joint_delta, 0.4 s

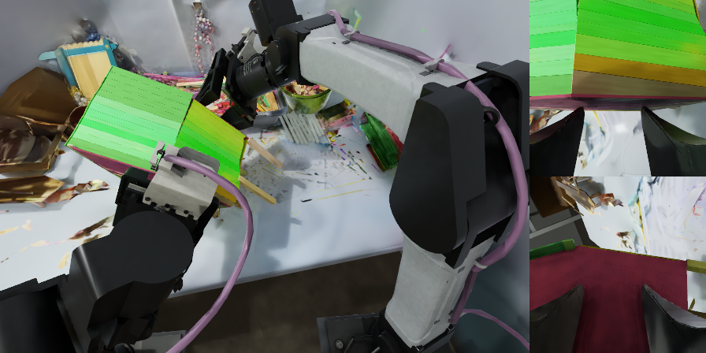R joints 21 118 97 -36 -48 46, 382 71 167, 7 82 -56, -13 -55 -83, 54. L joints -57 44 35 -26 -46 0, 222 113 188, 91 -9 -40, -26 -88 -40, 54. Camera 60 -1 557, 45 -7 -89, -8 -100 3

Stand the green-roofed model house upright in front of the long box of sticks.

R503437305906353698501 L500490480599451771500
